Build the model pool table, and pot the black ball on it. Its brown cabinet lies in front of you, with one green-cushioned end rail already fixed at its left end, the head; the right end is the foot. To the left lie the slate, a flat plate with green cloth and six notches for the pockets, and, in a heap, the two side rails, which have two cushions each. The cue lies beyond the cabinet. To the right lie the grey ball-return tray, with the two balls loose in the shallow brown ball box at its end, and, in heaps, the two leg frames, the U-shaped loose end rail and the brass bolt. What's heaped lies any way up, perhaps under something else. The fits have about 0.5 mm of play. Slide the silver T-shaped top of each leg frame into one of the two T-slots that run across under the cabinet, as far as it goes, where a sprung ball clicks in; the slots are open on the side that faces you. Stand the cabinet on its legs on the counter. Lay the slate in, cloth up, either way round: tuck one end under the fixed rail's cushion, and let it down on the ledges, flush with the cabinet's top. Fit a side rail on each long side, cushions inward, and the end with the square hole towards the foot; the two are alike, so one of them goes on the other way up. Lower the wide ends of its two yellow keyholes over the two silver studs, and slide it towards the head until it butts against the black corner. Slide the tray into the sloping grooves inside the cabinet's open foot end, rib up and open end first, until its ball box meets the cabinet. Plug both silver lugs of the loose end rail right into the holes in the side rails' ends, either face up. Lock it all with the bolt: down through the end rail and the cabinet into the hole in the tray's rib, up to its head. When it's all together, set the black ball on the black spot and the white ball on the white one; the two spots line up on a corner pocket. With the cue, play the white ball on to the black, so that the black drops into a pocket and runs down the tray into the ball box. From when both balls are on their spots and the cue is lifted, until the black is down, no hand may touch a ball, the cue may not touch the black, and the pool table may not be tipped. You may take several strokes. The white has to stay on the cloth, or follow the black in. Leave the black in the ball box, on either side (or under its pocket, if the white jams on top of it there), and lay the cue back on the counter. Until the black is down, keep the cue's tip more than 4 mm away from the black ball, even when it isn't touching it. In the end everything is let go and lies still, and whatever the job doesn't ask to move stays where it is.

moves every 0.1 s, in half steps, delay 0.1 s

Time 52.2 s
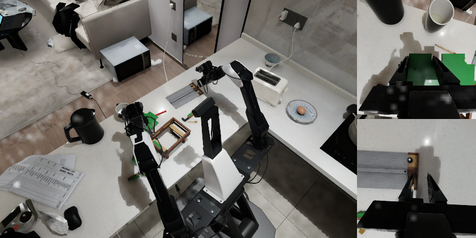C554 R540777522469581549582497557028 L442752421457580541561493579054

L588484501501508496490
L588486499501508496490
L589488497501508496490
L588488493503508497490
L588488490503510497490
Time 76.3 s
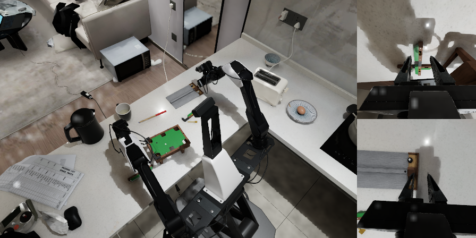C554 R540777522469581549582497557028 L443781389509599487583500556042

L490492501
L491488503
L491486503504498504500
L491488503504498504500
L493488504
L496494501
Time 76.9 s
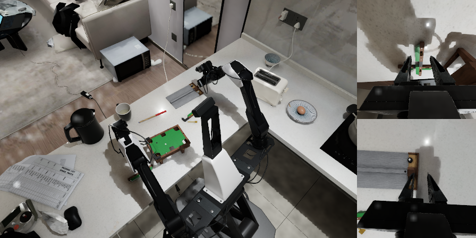C554 R540777522469581549582497557028 L442781389508599488583500556042

hold
hold
hold
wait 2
L499514501
L499524501503498500500
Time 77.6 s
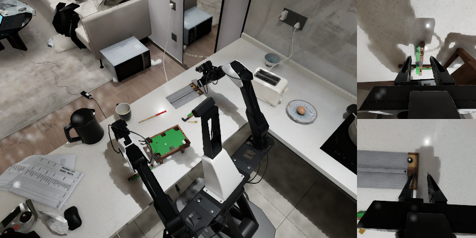C554 R540777522469581549582497557028 L441781390507599489582500557042

L499526499
L501520496
L501516499
L501516499501500501500
L501512499
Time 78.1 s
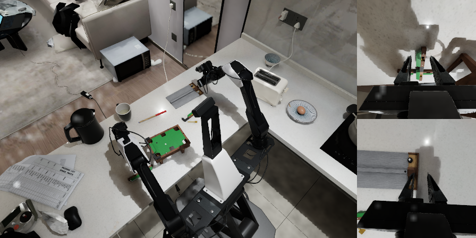C554 R540777522469581549582497557028 L441786389507599490582501557042

L503510497
L501512499
L501516499
L501510499499502499460
L501504499499502499460
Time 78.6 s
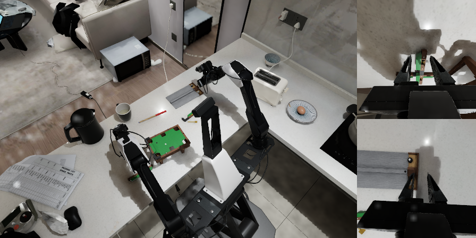C554 R540777522469581549582497557028 L441789389506599490582501557029

L500502500500500500471
L500502500501500499477
L500502500501500499477
L500502500500500500477
hold
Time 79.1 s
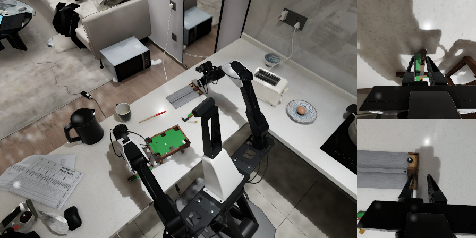C554 R540777522469581549582497557028 L441789389507599490582500557024

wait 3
R482484481503494500500 L501476501
R465470461506486500500 L503450503
R468472464504488501500 L501456504
R469468463504486501500 L501456510507492502490
R467468454506482500500 L507452507508484500490
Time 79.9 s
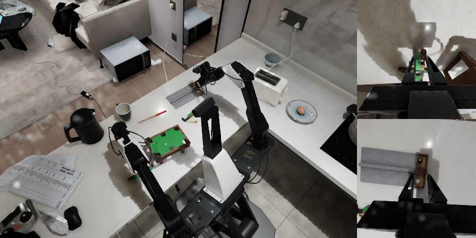C554 R534772516464580548577496563028 L441782389507599490580500559024

R464466449507482499500 L507446507510484502490
R457462444508480500500 L500444506513482504490
R460464441507478502500 L497448503513480504490
R463468441506480500500 L494450500513480504490
R464466443508480500500 L492452497511478506490
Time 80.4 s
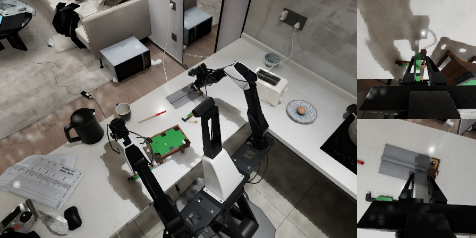C554 R525765503457577547566491575028 L441771390505600500569497572024

R461466440508478500500 L486452494513476507490
R464468440507478502500 L485454493511478506490
R463468441507478502500 L486454491511478506490
R464466440507478502500 L485456493513478507490
R464466440507478502500 L485456493513480507490
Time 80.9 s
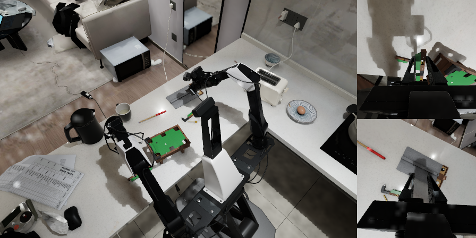C554 R516758489449575543551486585028 L437761389498600510554493584024

R464464440508478503500 L486456491513478507490
R464462437508478503500 L489458491513478507490
R466462439508478503500 L490460493513478507490
R467460440510478504500 L494462494513478507490
R468460439508478506500 L500464497511478506490
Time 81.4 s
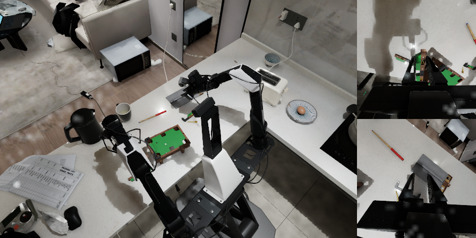C554 R509751475441571538535480591028 L434752388490598519537486592024

R471462439508480506500 L504466499511480506490
R473460440508480506500 L508468503513480504490
R473460437508478506500 L517470506514480503490
R475460440508478506500 L517472506513482502490
R477460439508478506500 L525476509514482500490
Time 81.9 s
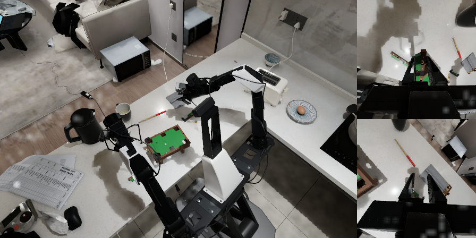C554 R502743460432566532519474595028 L435746388482595525519478596024

R477458436510478507500 L529478513514480497490
R477458439508480509500 L535480513514484497490
R478458437507480507500 L541482516514484497490
R477458436508480509500 L549486519514482495490
R480462436508478509500 L552488519514484492490
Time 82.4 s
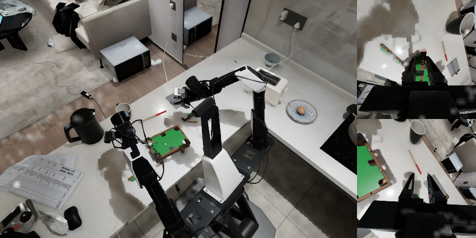C554 R497734446424561524504467594028 L442743392478592532499467594024

R483466433507478507500 L555488519514484492490
R483464433510478507500 L559488518514484492490
R483466433510478507500 L559486518514486492490
R483476430508478506500 L561486516514484492490
R481480426508478506500 L562484515516484493490
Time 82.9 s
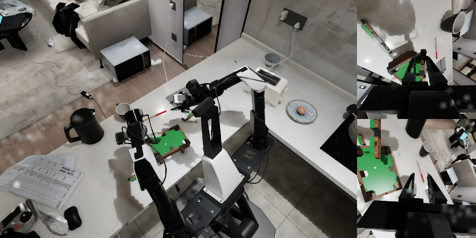C554 R493726430418555514488459591028 L454741396478589539480457588024

R483484430508478506500 L559484512514486492490
R483494430508478503500 L554480509514488492490
R484504435510480502500 L544480508514488495490
R485508442508482500500 L538482505513490496490
R489508455506486500500 L530486502510494496490
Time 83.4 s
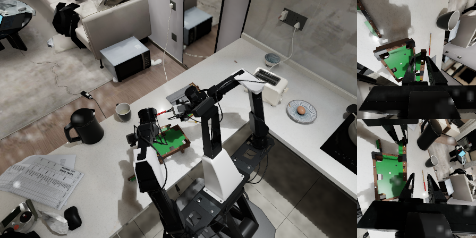C554 R490726414415553503473452583028 L465738398476586546466449579024

R492508466503490500500 L518490502
R492510472503492500500 L508494500
R495512477504494499500 L503494500
R495512480504496499500 L503496500
R496508484503496500500 L503496500
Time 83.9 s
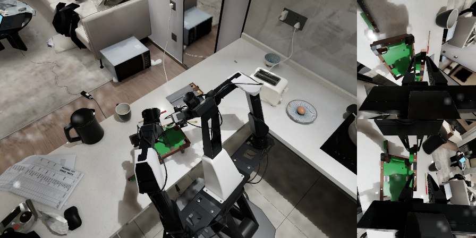C554 R488728408415553500468449580028 L467737399477585547465448578024

R495508486503496500500 L503496500
R497508486501496499500 L501496499
R496510484501496499500
R497508489
R497504494
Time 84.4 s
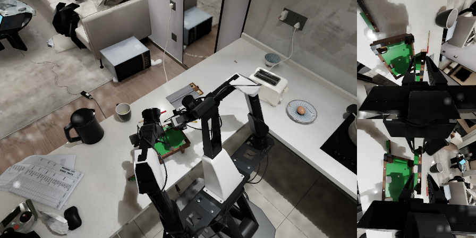C554 R488730405416554498465448578028 L467737399477585548465447577024

hold
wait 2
R486506503
R474512505
R472514505501498499500
R476516507
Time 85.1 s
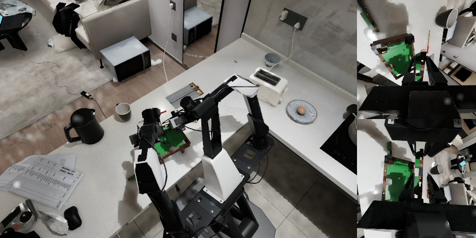C554 R484731405416554497464448578028 L467737399477585547465447578024

R482512504501502499500
R484512501
R487508501
R487508504
R487508504
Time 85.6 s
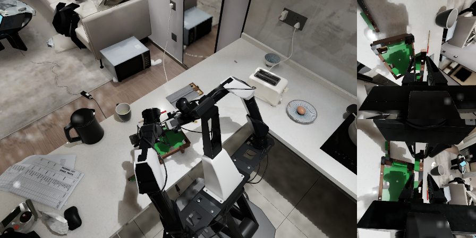C554 R481733405416554498464448577028 L467737399477585547465447578024

R486508503
R490506501
R494502503501500501472
R497500503501500501472
R499500504500500500485
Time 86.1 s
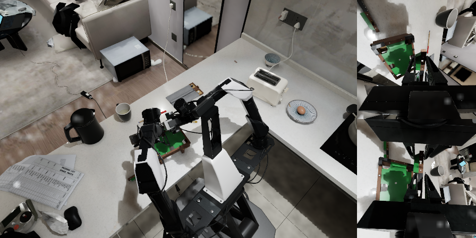C554 R479734404416554498464447577011 L467736399477585548465447577024

R499500504500502500489
R499502504500502500489
R500502503500500500489
hold
R499498504
R499498504
hold
L500500500499500499519
L499500501499500499519
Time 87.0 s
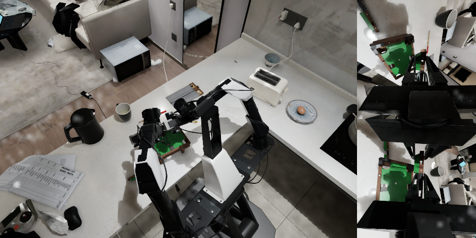C554 R479734404416554497464447577011 L467736399477585547465447577025

L499500501500500500516
R502498493 L496500504
R502498493 L504478490
R501500496 L510454473
R518498505496500499490 L506476463493496498500
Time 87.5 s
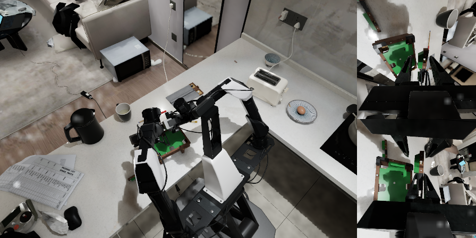C554 R479734406416554498465447577011 L468734396477586546465449578041

R534496509494498497490 L492508457489494497500
R529500519487498493490 L484550460479492495491
R515508527479498490490 L477568464476490495491
R507520535479498487490 L474572470475490497494
R502526531480498488490 L475574471475492497500
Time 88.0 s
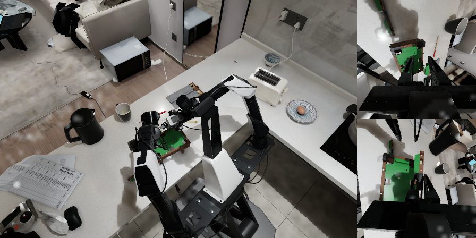C554 R484737409420559489459460582011 L465742387478592532459461582033

R498526524480500488490 L476572470475492497500
R495526521480500488490 L475568468476492495500
R494530520480498488490 L475568468476492495500
R493530518480498488490 L474570467477490497500
R493530518480498488490 L476570467477492497500
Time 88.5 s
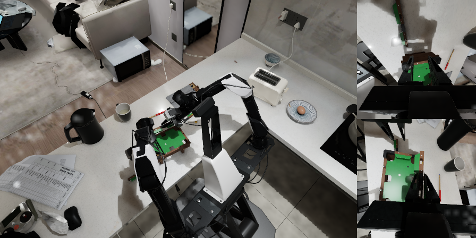C554 R483743413426563476454479587011 L460758380480597513453479586033

R494530517480496488490 L476570467476492495500
R495530518480498488490 L478564469479492495500
R496526515482500490490 L479558473482492495500
R496522513487500493490 L483546477486494497500
R497522508493498496490 L486536483489494497500
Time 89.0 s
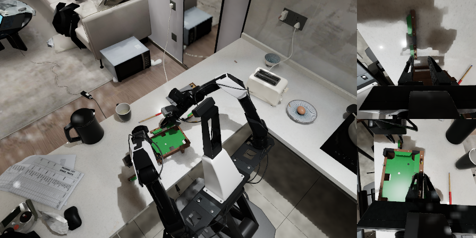C554 R482748416431564465452496587011 L456772374483598496448494585033

R499522504 L490528484490496498500
R501522501497500497490 L490524487492496500500
R500518500 L492520489494498500500
R500516500 L492518491494498500500
R500514500497500497490 L493516490494496500500
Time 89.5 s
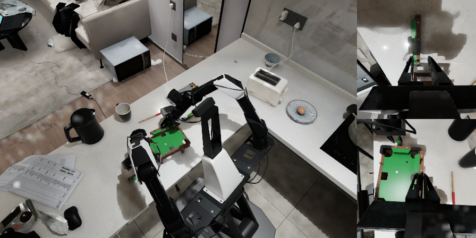C554 R481752417432564464452498587011 L454777371484598491446499584033

R503514500 L492516491494496500500
R503514500 L492516491
R500512500 L493512493497498500500
R500506500 L497506494
L497504497
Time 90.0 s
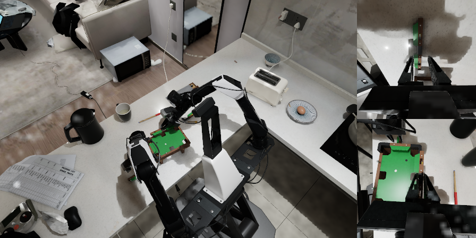C554 R482755417433565463452499587011 L453779370485598488445502583033

hold
hold
hold
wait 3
R500504494
R500508492
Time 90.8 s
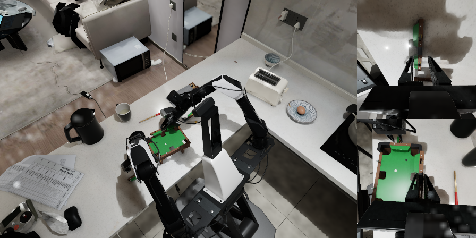C554 R482755417433564463451500587011 L453780370485598487445502583033

R502506493
R501504496
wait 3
R499500499500498500490
R499498496503496500490
hold
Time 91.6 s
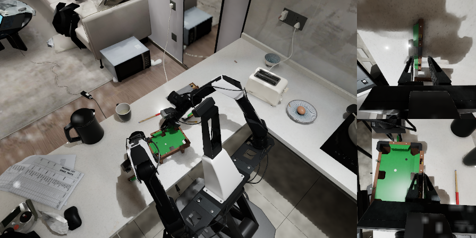C554 R482756417434565463451500587011 L453780370485598487445502583033

R497498497
hold
hold
hold
hold
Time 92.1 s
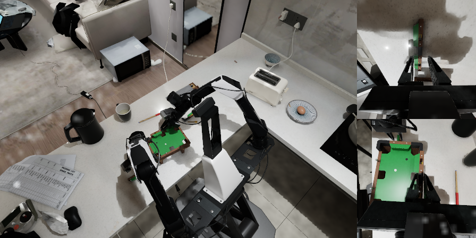C554 R482756417434565463451499587011 L453780370485598487445502583033

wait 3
R501506501
R501512504
R501512507
R501514504
R501514501
R501516501
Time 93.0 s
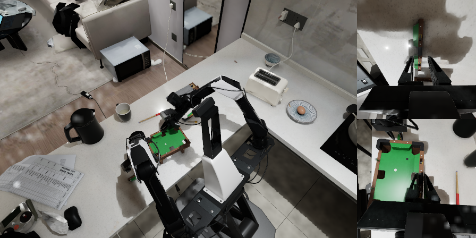C554 R481757416433565463450499587011 L453780370485598487445502583033

R501518501
R501514501
R501508501
hold
hold
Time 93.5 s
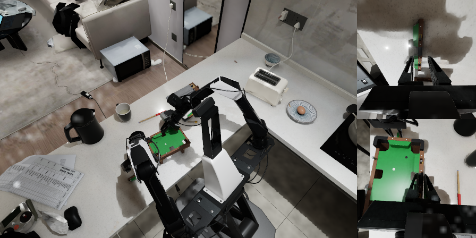C554 R481759416434565463450499587011 L453780370485598487445502583033

R501502501500500500514
R500502500500500500506
hold
hold
hold
hold
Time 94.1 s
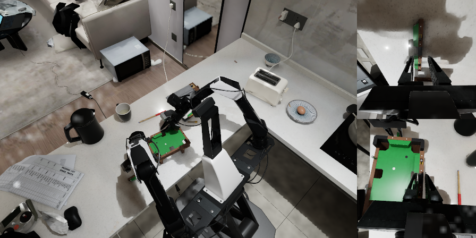C554 R481760416434565463450499587017 L453780370485598487445502583033

hold
R494498494
R489496489
R490498487
R490498490
R490498490
R490498493
R490500493
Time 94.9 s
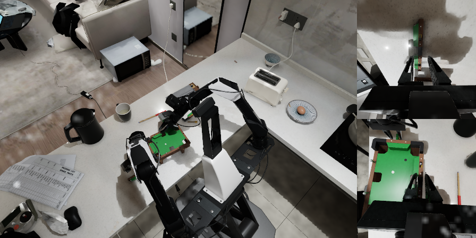C554 R479759415433565463450498587017 L453780370485598487445502583033

R489500491
R492502491
R496502493
hold
hold
